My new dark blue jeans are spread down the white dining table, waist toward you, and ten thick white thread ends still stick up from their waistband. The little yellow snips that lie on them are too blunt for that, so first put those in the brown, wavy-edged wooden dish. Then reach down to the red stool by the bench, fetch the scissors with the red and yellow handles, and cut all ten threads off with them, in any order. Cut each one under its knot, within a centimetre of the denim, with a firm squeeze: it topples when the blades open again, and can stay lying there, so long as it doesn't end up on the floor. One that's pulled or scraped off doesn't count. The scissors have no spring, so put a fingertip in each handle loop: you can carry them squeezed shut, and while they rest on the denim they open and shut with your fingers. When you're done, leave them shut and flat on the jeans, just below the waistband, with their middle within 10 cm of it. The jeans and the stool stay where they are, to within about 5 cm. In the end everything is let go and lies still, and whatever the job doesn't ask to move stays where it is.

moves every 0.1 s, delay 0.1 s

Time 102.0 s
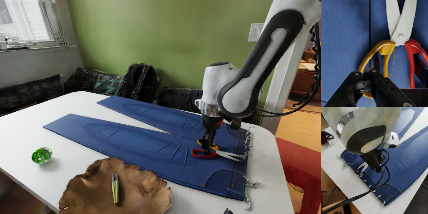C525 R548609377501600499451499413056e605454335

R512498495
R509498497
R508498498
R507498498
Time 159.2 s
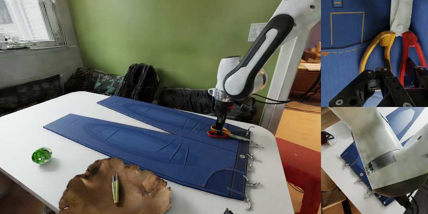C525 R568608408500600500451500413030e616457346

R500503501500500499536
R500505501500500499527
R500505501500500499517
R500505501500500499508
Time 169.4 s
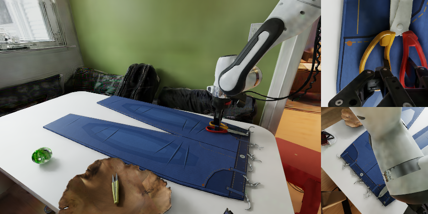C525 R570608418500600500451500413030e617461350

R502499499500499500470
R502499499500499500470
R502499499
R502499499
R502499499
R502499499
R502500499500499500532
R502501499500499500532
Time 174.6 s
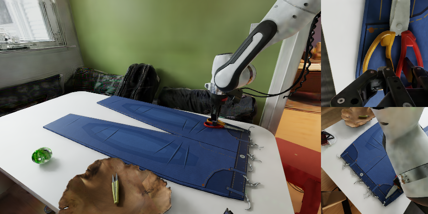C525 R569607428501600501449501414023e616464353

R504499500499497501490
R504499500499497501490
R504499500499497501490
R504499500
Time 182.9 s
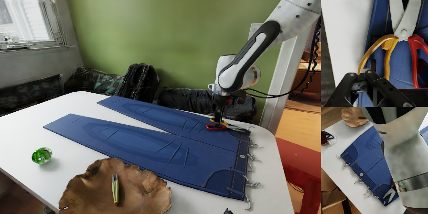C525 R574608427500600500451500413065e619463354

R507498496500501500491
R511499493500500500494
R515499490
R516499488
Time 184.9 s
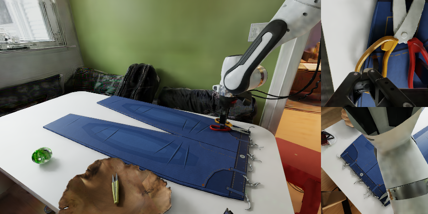C525 R579609424500600500451500413066e620461353

R490498507
R490498507
R490498507
R490498507
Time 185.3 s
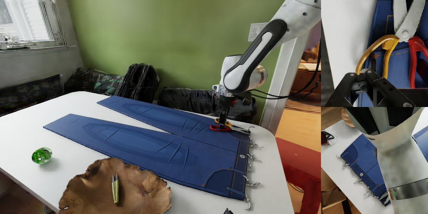C525 R578609424500600501451501413065e620461353

R491499506
R493501504
R496503502
R498505501
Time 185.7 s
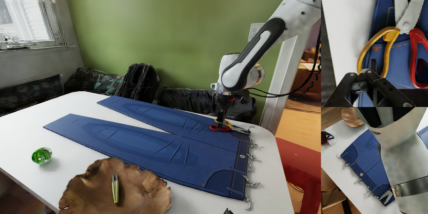C525 R576607425500600501451501413065e620461353

R500504500
R501502500
hold
hold
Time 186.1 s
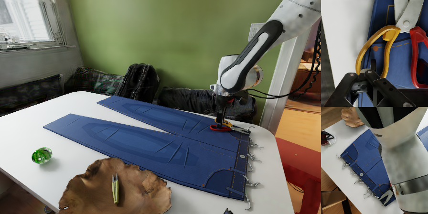C525 R576609426500600500451500413065e619462353

R501498500
hold
hold
hold
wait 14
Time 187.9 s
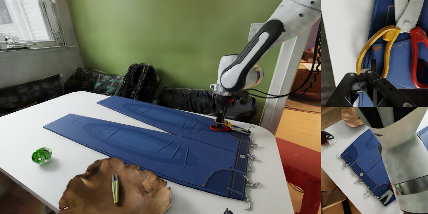C525 R576608426501600500450500413065e619462353

hold
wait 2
R499500501500499500460
R500500501500499500460
R500500501500499500460
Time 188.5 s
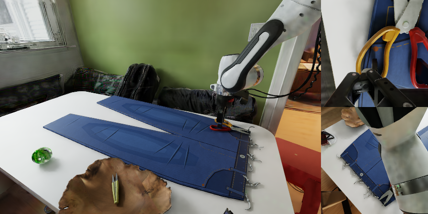C525 R576608425501600500450500413052e619462353

R500501501500499500460
R500501500500499500460
R500501500500500500467
R500501500500500500467
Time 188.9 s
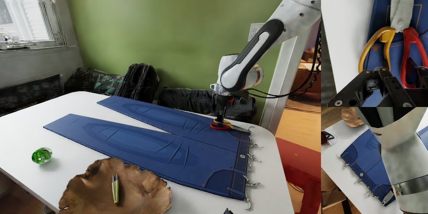C525 R576608425500600500450500413033e619462353

R500501500500500500467
hold
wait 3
R500501500500500500534
R500501500500500500534
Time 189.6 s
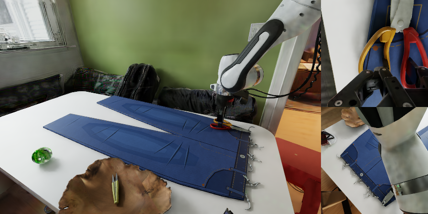C525 R576608425500600500450500413033e619462353

R500503500500500500534
R500505501500500500526
R499505501500499500517
R499505501500499501507
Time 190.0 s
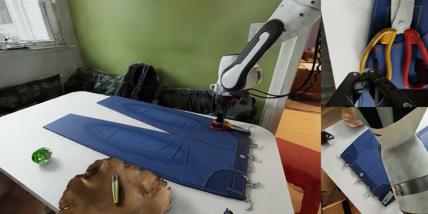C525 R576608425501600500450500413064e619462353

R498504501
R498504501
R498501501
R498499501
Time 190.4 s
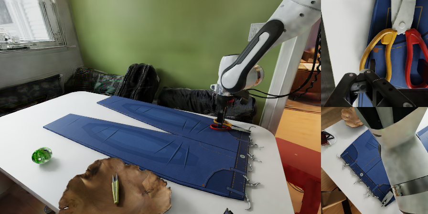C525 R577608425501600500451500413067e619462353

R498499501500500501492
R498499501500500501492
R498499501500500501479
R497499501500500501485
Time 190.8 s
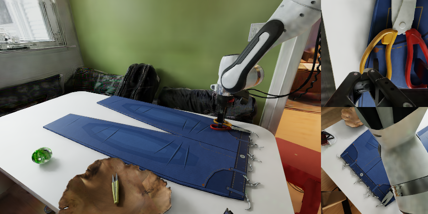C525 R577608425501600500451500413056e620462353

R497499501500500501479
R497499501500500501490
R497499501500500501486
R498499501500500500495
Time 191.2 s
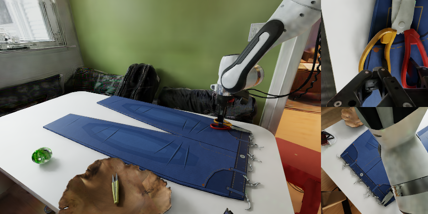C525 R577608425501600500451500413035e620462353

R498499501500500500492
hold
R499499500500500500493
hold
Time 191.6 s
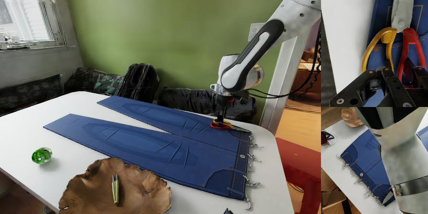C525 R576608426500600500451500413026e620462353

R500500500500500500474
R500500500500500500477
R500500500500500500477
R500500500500500500477
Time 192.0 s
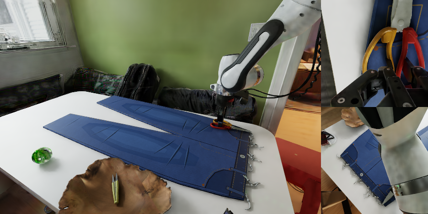C525 R576608426500600500451500413022e620462353

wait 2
R496490501
R492480501
R491477497500506500490
R492477491499512500490
R495482483499520499490
R497488475498525499490
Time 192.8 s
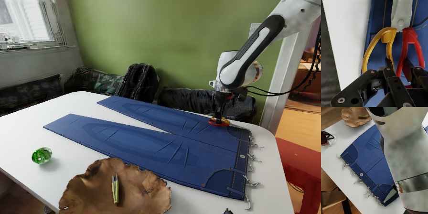C525 R573603427498600501445500416022e619460351

R500492469498527498490
R502494468499529498490
R503494468500530498490
R503494469501530498490
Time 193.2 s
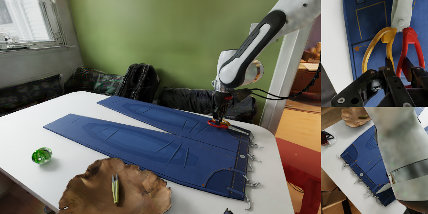C525 R571603420499600499428499430022e618458348

R503493470501530498490
R503493470501530499490
R503493471501530499490
R504493471501531499490
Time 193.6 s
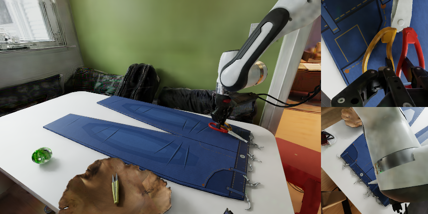C525 R571603413499600499412499452022e615455344

R504493471501531499490
R503493470501531499490
R502493470501530499490
R502493470501530499490
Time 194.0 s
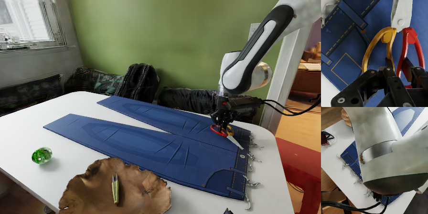C525 R570603405500600499402499479022e613452340

R502494472502530499490
R502494473502530499490
R502497475501529500490
R503499478501527500490
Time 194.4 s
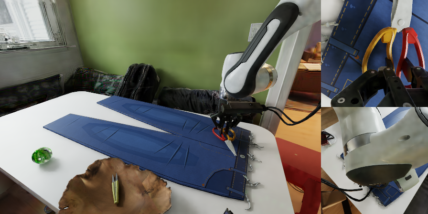C525 R570604397500600499400500509022e610450335

R503499484501520500490
R504501490501513499490
R503502493501508499490
R503504495501506500490
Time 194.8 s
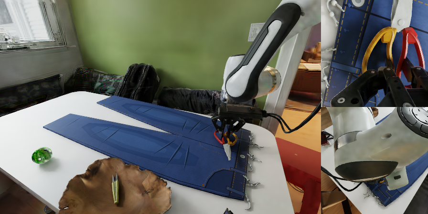C525 R570605393500600499403500523022e609450333

R502506496501505500490
R502509496501504500490
R501510496501503500490
R500509496501503500490
